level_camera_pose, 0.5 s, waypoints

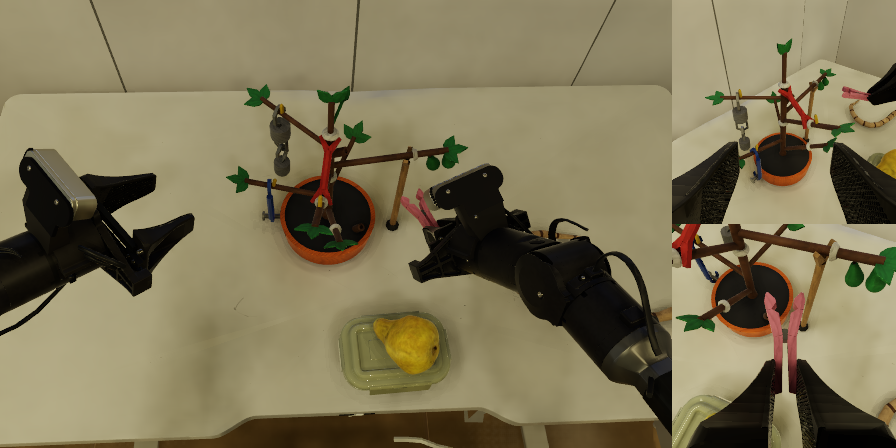R 141 645 364, -32 73 60, 88 -1 48, 13. L -159 536 330, 70 31 65, 68 -1 -73, 60. Camera 855, 2 86 50, 100 -3 0
R535661341468573560588499548013 L460634333570531565568499427060

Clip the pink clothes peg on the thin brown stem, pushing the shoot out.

R518641356460576552578498563007 L460634333570530565568499427060
